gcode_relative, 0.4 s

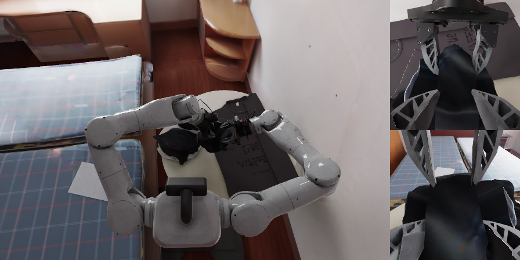R 391 -158 223, 0 84 -53, 100 0 0, 60. L 389 -109 268, 3 -50 -86, -100 -5 0, 43. Camera -84 -33 1200, 46 1 -89, 1 -100 -1

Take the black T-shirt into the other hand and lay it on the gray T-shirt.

T1 G91 G1 X0.0 Y0.0 Z0.0 A0.0 B0.0 C0.0 S19.1
T2 G91 G1 X0.3 Y7.2 Z9.4 A0.1 B0.1 C0.0 S43.5
